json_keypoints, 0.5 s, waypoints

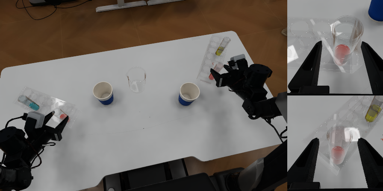R 422 -369 103, 90 9 -42, 10 -100 1, 54. L 354 282 82, 79 -45 -41, -50 -87 -1, 53. Camera 91 16 702, 42 -9 -90, -20 -98 0
{"right": {"points": [313.7, -379.3, 153.9, 418.4, -331.9, 103.2, 425.7, -405.8, 103.6]}, "left": {"points": [259.7, 335.9, 132.1, 336.2, 250.0, 82.0, 372.8, 313.5, 82.6]}}

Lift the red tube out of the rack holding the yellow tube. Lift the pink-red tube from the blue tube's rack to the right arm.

{"right": {"points": [316.1, -378.1, 154.8, 423.6, -357.7, 104.4, 425.5, -377.6, 104.5]}, "left": {"points": [262.5, 333.6, 131.3, 351.9, 270.8, 80.7, 361.9, 288.1, 80.8]}}
